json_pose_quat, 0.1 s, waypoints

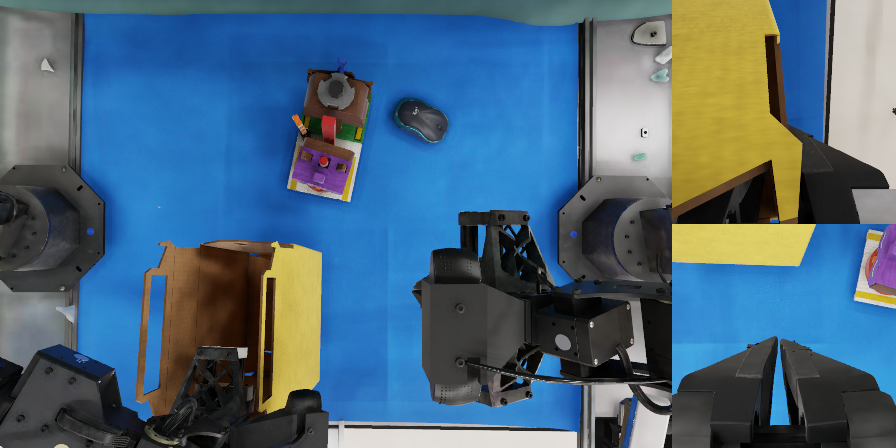R -53 -98 309, -1 48 -88, 100 2 0, 0. L -210 105 223, -22 -10 -97, -98 1 22, 3. Camera 3 -3 722, 2 0 -100, 2 -100 0
{"right": {"position": [-0.053, -0.098, 0.309], "rotation": [0.179, -0.677, -0.692, -0.174], "gripper": 0.000}, "left": {"position": [-0.210, 0.105, 0.223], "rotation": [0.115, 0.701, -0.703, -0.041], "gripper": 0.003}}

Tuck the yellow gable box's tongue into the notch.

{"right": {"position": [-0.054, -0.092, 0.315], "rotation": [0.177, -0.676, -0.693, -0.175], "gripper": 0.001}, "left": {"position": [-0.210, 0.103, 0.213], "rotation": [0.067, 0.706, -0.704, -0.048], "gripper": 0.000}}
